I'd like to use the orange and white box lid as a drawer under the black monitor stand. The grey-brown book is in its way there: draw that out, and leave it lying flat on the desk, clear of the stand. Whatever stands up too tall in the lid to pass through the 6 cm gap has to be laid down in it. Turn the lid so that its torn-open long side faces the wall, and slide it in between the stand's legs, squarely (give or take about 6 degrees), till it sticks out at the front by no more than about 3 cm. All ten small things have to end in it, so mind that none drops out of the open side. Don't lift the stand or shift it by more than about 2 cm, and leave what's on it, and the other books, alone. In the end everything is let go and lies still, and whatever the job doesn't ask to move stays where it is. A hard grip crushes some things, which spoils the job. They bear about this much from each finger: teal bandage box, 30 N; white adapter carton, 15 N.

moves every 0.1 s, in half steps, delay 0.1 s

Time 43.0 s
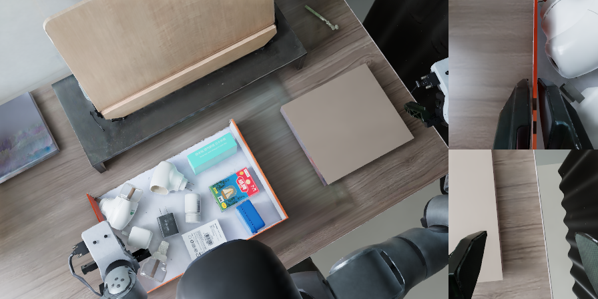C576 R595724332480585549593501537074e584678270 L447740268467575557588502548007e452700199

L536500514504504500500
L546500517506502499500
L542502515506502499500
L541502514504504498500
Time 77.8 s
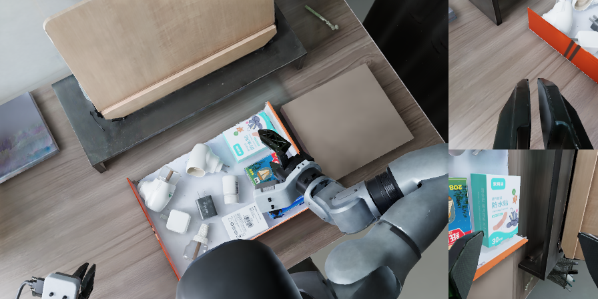C576 R519718306446556563471418548080e575664284 L444716254522557579597499474007e455679177

hold
hold
hold
R499500490495486492500
R498504480492474483500
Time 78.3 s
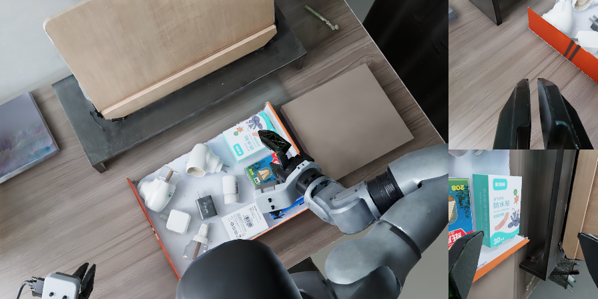C576 R519718306446557562469418549080e575663283 L444716254522557579597499474007e455679177

R499508471489464476500
R498516458486462474500
R501514458487462473500
R500514460487462473500
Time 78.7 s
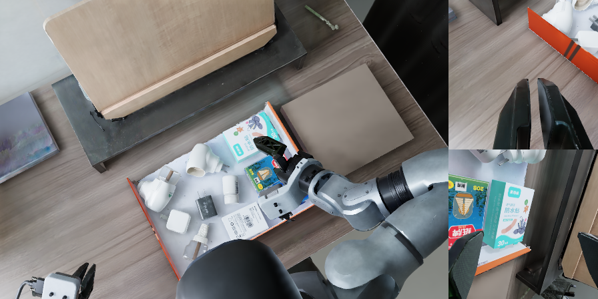C576 R518719301443568546449427545080e577657281 L444716254522557579597499474007e455679177

R501510472492474483500
R502512475492476483500
R504512474492474479500
R505508482495478482500
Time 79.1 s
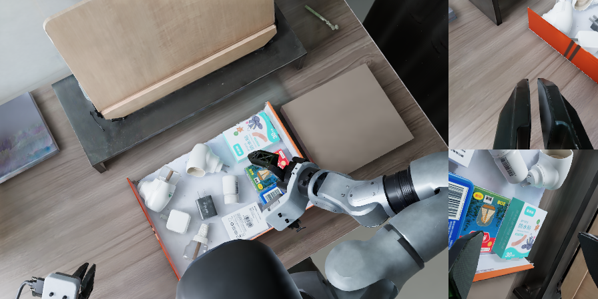C576 R518720295444576531434436538080e578654279 L444716254522557579597499474007e455679177

R505508477493478481500
R504508474491476480500
R503506481495478482500
R504506479495478482500
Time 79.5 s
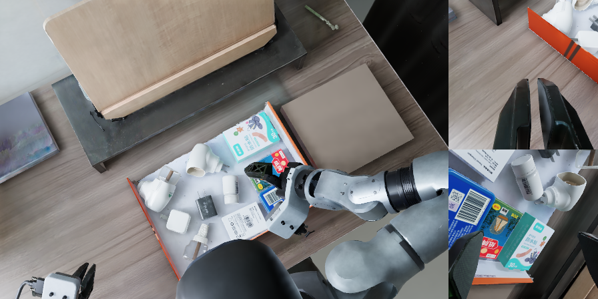C576 R518720290448583519422445530080e578653279 L444716254522557579597499474007e455679177

R503508476493476481500
R501506479494478484500
R502506478492478483500
R503506476493476481500
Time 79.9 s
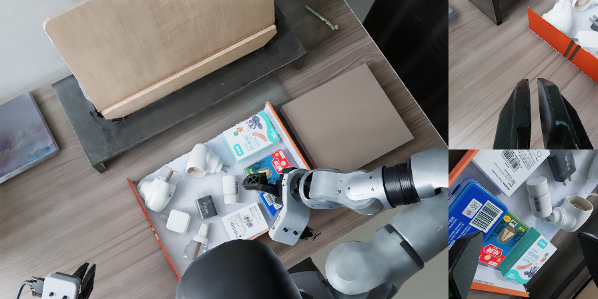C576 R518721286454589509414454520080e577653280 L444716254522557579597499474007e455679177

R501506477492478483500
R503508476493480481500
R502506475491478480500
R502506478492480483500
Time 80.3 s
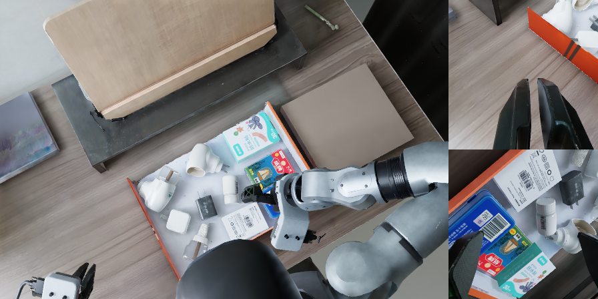C576 R518722281463593499407464507080e574654283 L444716254522557579597499474007e455679177

R502506475490480482500
R504508472491480480500
R503506473492480483500e481520519
R503508476492480483500e481522519
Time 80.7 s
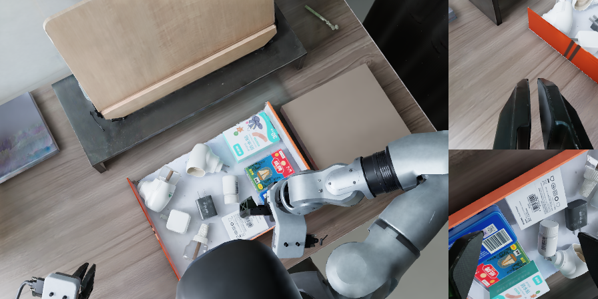C576 R518723275474596490404474494080e570656286 L444716254522557579597499474007e455679177

R499506476492480483500
R495504478494480484500
R501506477492482483500
R502508478492484483500
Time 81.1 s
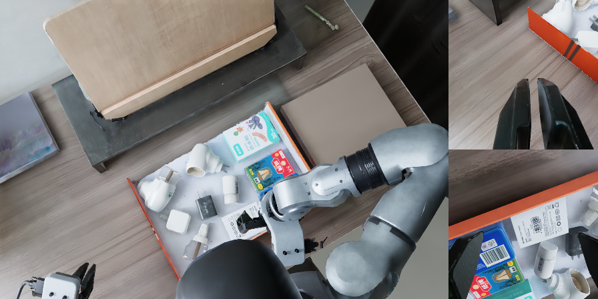C576 R518724271485598484403482481080e566659290 L444716254522557579597499474007e455679177

R502508478492484483500
R503508481494488484500
R504508483493490486500
R502508485494490487500
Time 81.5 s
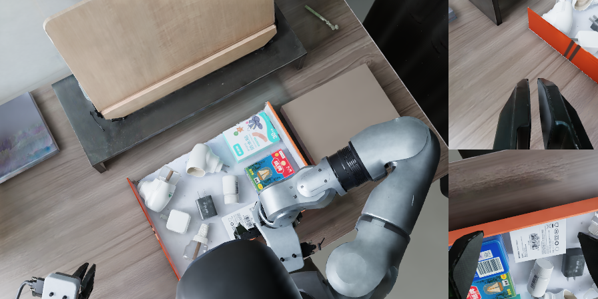C576 R518725266494598479405488471080e560662293 L444716254522557579597499474007e455679177

R504506486494490487500
R504506486495492490500
R503506488495494490500
R502506489495494490500
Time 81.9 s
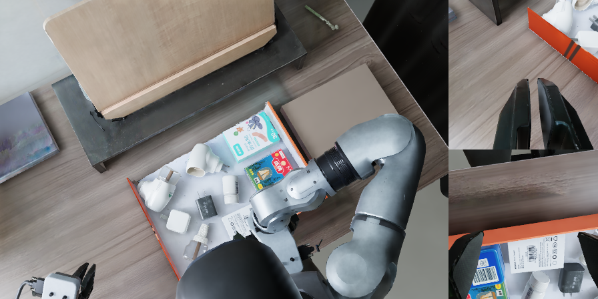C576 R518726264501597477407493464080e557663294 L444716254522557579597499474007e455679177

R501504491496496491500
R502502494497496493500
R503502492497498493500e492512502
R503504492495496492500e490514501
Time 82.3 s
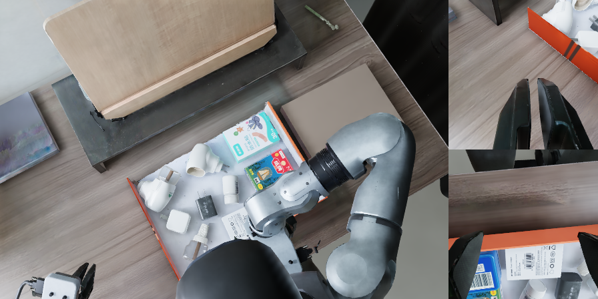C576 R519727262506597476408496461080e554665295 L444716254522557579597499474007e455679177

R498502492497496493500
R496502495499496494500
R499502494497498493500
R499502494497498493500
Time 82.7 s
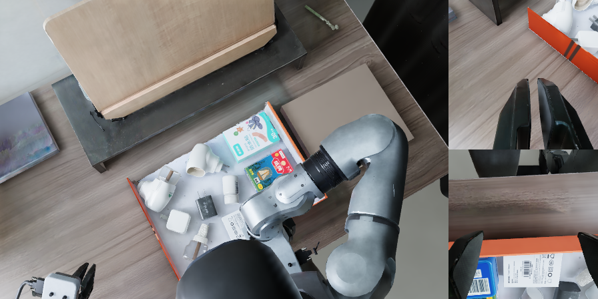C576 R518728261509596475410497457080e552667295 L444716254522557579597499474007e455679177

R500502493497496493500
R500502493497496493500
R502504494495496492500
R502504494495496492500
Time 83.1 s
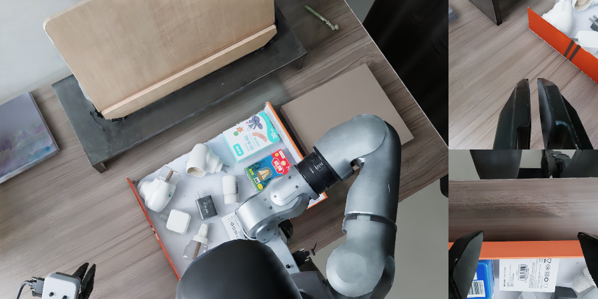C576 R518728260512596475411499454080e550668295 L444716254522557579597499474007e455679177

R502502494497498493500
R500500496
hold
hold
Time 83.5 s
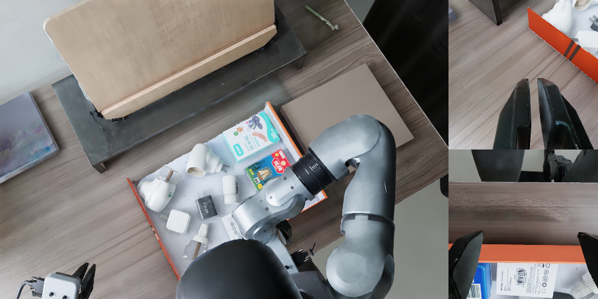C576 R518729259514596474412500452080e549669295 L444716254522557579597499474007e455679177

hold
hold
hold
hold
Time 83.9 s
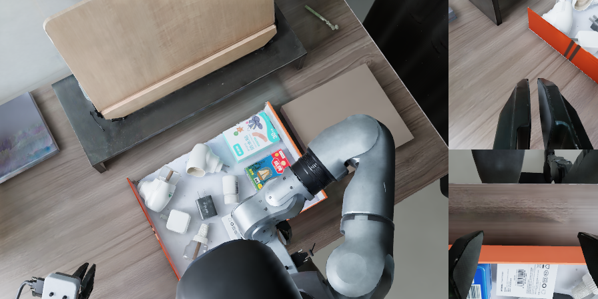C576 R518728259515595474412501453080e548669295 L444716254522557579597499474007e455679177

hold
hold
hold
R500512500
R499524502502500501500
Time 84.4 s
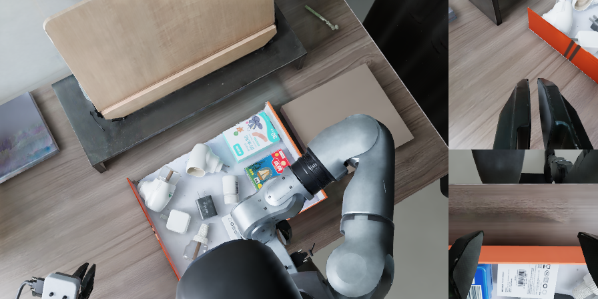C576 R518729259516595473412501453080e548669295 L444716254522557579597499474007e455679177

R497534505503498502500
R496536507507498504500
R496536507507498504500
R496536507507500504500
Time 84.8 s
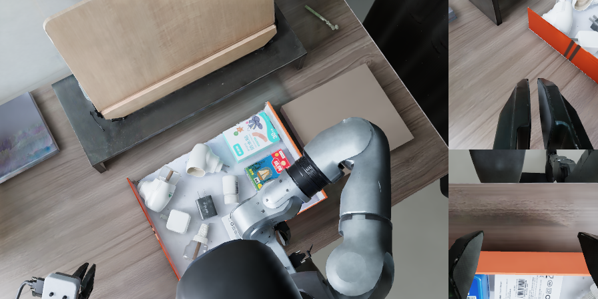C576 R518734259515595475412502453080e547672295 L444716254522557579597499474007e455679177

R495536508505500503500
R497536508505500503500
R492524516505500503500
R487512525505498503500
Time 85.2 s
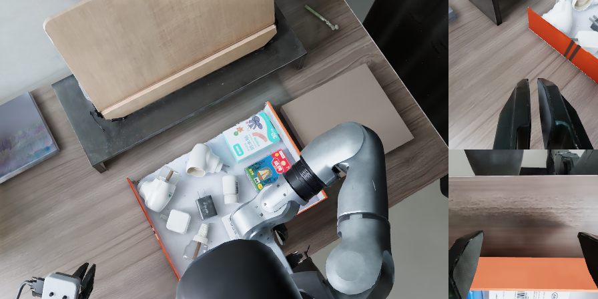C576 R518740260514596477411502454080e546674294 L444716254522557579597499474007e455679177

R488504523
R484502528508502505500
R481500533512502508500
R478500538513502509500
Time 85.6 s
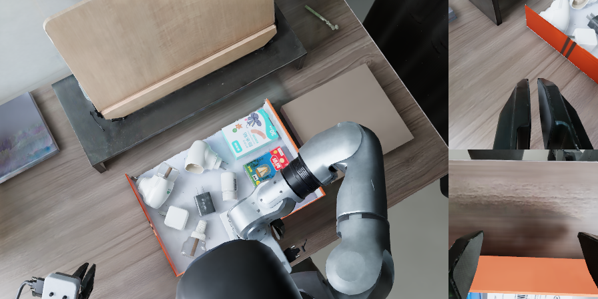C576 R516740263514597478413502452080e545674295 L444716254522557579597499474007e455679177

R475500543515502510500
R481500533512502508500
R481500533512502508500
R479500536512500508500
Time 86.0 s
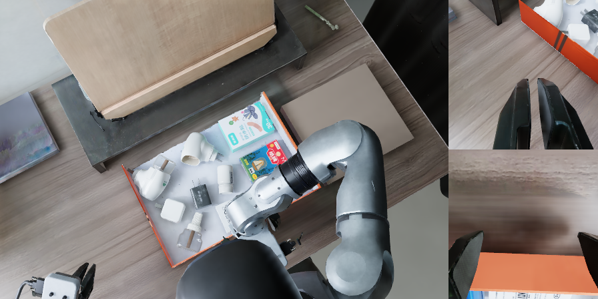C576 R514741267511598483412502452080e545673295 L444716254522557579597499474007e455679177

R475498543515500510500
R475498543515500510500
R476498542515500510500
R475498543515500510500
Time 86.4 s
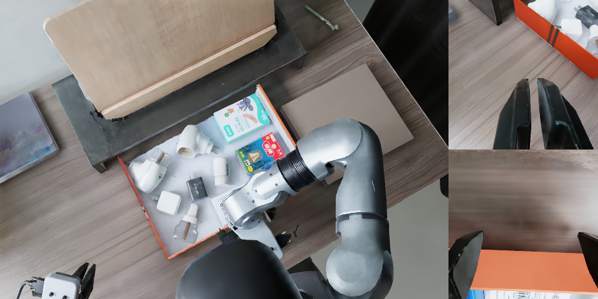C576 R512741272509599489412502452080e544672295 L444716254522557579597499474007e455679177

R472498544514500511500
R475496539512502510500e503502499
R475496539513500509500e503504499
R474496540515500510500
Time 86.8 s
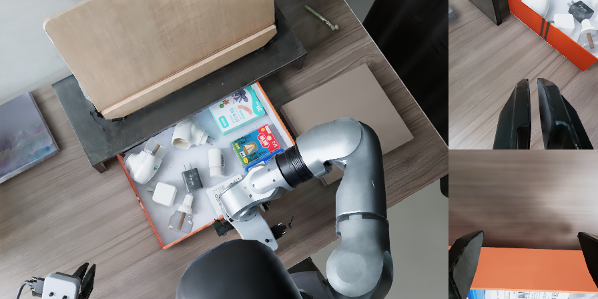C576 R509741277505600494412501452080e544672295 L444716254522557579597499474007e455679177

R474496545515500510500
R475496543515500510500
R472496544515500510500
R472496544517500511500
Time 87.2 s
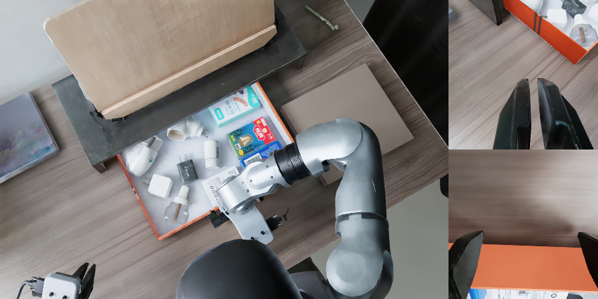C576 R506741282502600500412502452080e544672295 L444716254522557579597499474007e455679177

R472494544515500510500
R477494540515500510500
R477494540515500510500
R476494542515500510500
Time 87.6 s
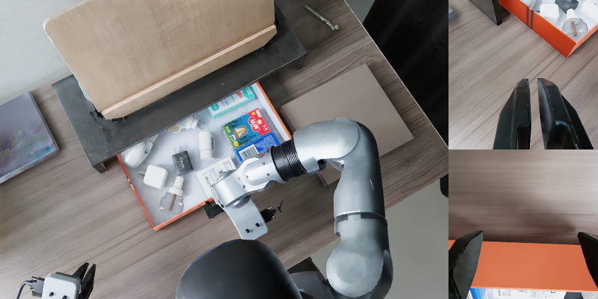C576 R503741287499600506413502451080e543672295 L444716254522557579597499474007e455679177

R473494547515502510500
R473494547515500510500
R474492545515500510500
R475492546515500510500
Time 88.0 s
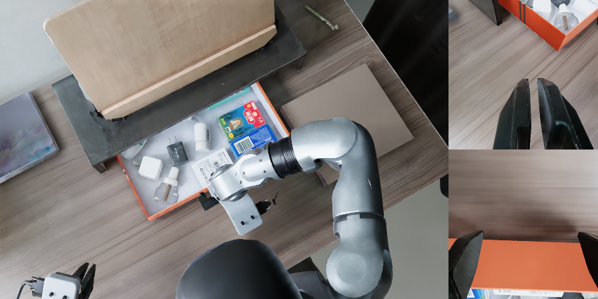C576 R500742292495599512412501452080e542672295 L444716254522557579597499474007e455679177

R475492546515500510500
R478494543516500508500
R478492543516500508500
R478492543516500508500
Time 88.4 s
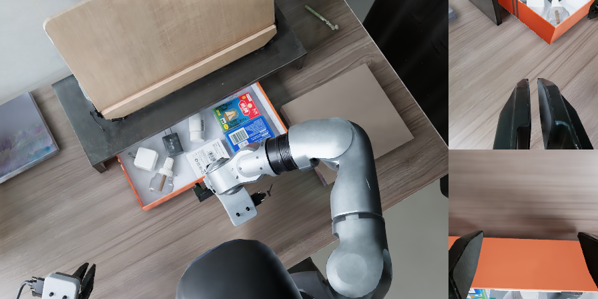C576 R497742297492598517413501452080e540671295 L444716254522557579597499474007e455679177

R475490546517500511500
R475492546517500511500
R474490548517500511500
R473490549516502508500
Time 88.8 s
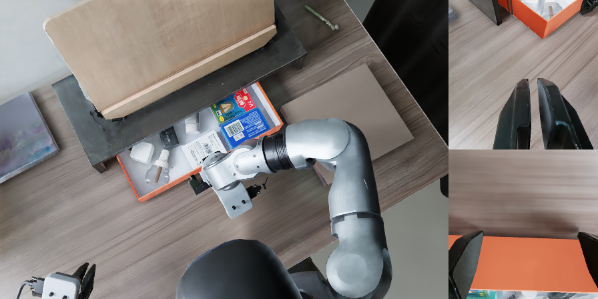C576 R494742302488597523413501451080e539672295 L444716254522557579597499474007e455679177

R476490549516500508500
R479490544516500508500e497506498
R481490545516500508500
R475488546515500510500
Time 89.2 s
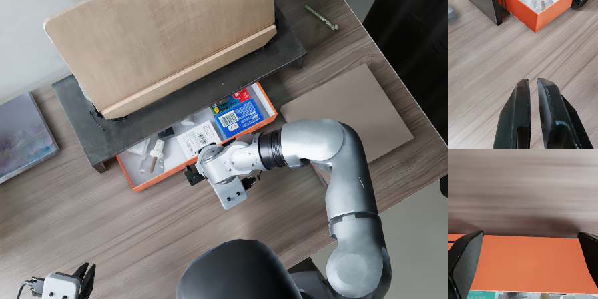C576 R492742307486595528413501451080e537673295 L444716254522557579597499474007e455679177

R474486548517500511500
R476486549518502509500
R476486549518502509500
R475486550518502509500
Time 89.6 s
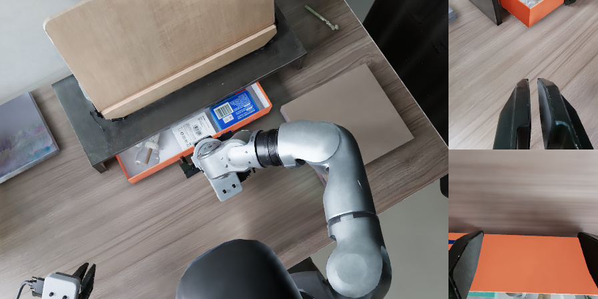C576 R489742312482592534413501452080e536674294 L444716254522557579597499474007e455679177

R477486552518500509500
R482486543516500508500
R483486541515500507500
R481486540515500507500
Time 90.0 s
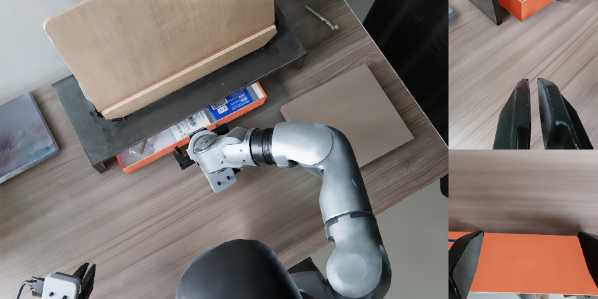C576 R486742317479590539413501451080e534674293 L444716254522557579597499474007e455679177

R484486537511500505500
R488486533510500504500
R494486525508502503500
R494486520508502503500
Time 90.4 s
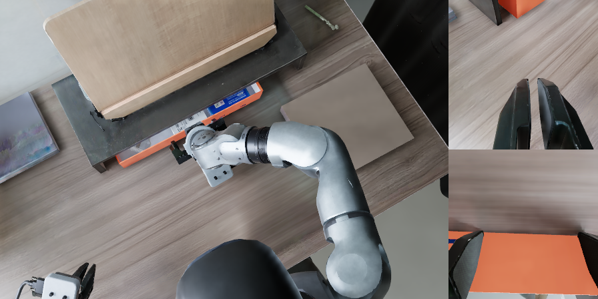C576 R484742320478589540413500451080e533675293 L444716254522557579597499474007e455679177

R499482509508500503500
R506476499508500503500
R509472489506500502500
R506474483
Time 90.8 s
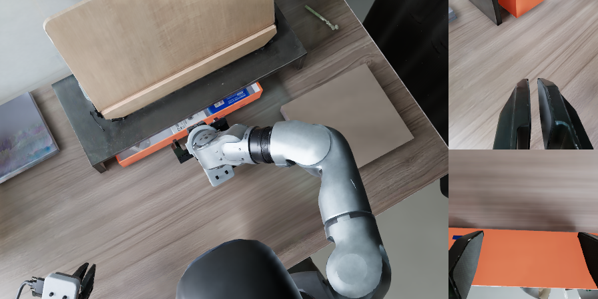C576 R486740319479588543412502452080e535674294 L444716254522557579597499474007e455679177

R503478481
R502472485
R503468488
R503464488
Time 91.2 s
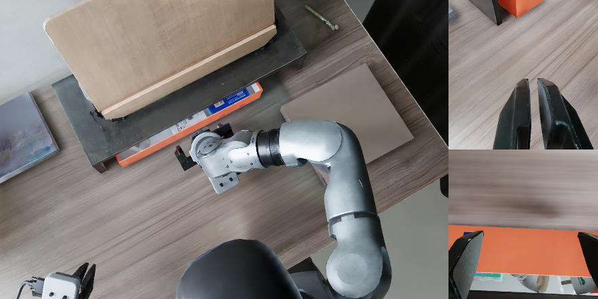C576 R488737315479588543412503452080e538672295 L444716254522557579597499474007e455679177

R500460488504500505500
R500460488
R499460487
R499460487
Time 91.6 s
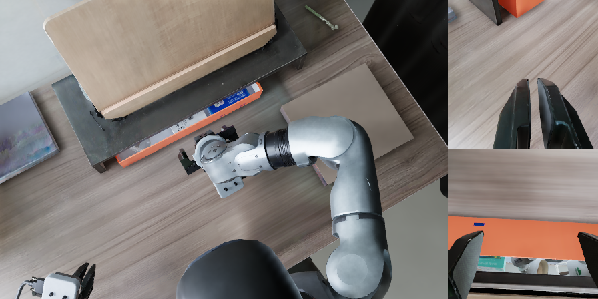C576 R490732313479587544412503452080e541670295 L444716254522557579597499474007e455679177

R499466490
R496476495
R493484500
R492488505
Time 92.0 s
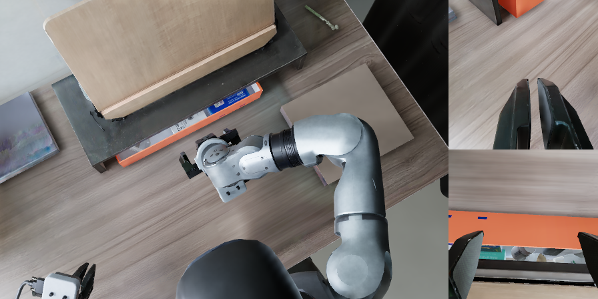C576 R491729311479588543412503452080e542668296 L444716254522557579597499474007e455679177

R491488506
R491488506
R494492506
R498494503
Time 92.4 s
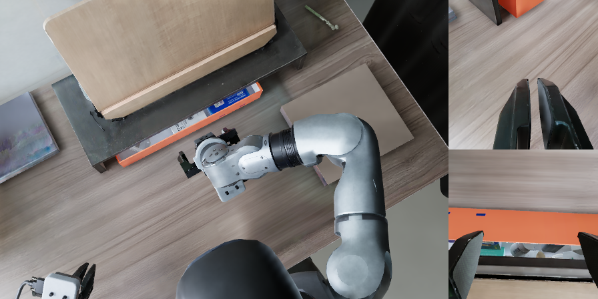C576 R490728311478587544412502452080e542668296 L444716254522557579597499474007e455679177

R498496503
hold
hold
hold
L500500500500500500540
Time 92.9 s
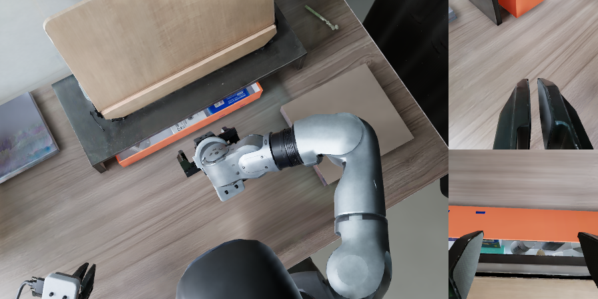C576 R490728311477587544412501452080e542668296 L444716254522557579597499474007e455679177

L500500500500500500540
L500500500500500500540
L500500500500500500540
L500500500500500500530
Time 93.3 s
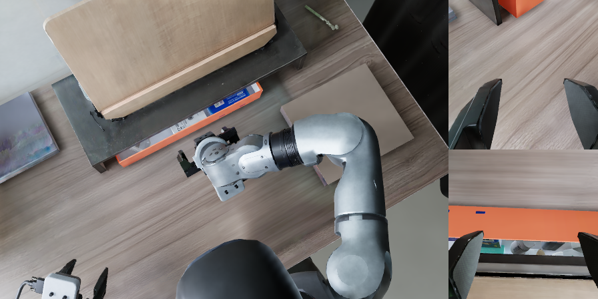C576 R490728311477587544412501452080e542668296 L444716254522557579597499474067e455679177

L500500500500500500514
hold
hold
hold
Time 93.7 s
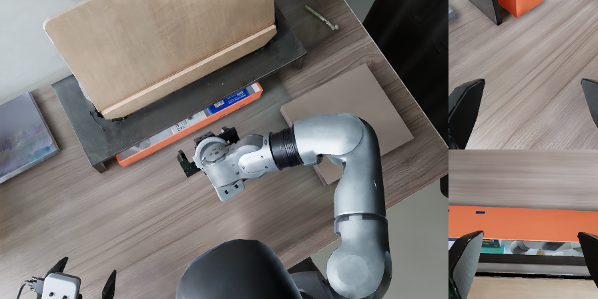C576 R490728311477587544412501452080e542668296 L444716254522557579597499474081e455679177

hold
hold
hold
hold
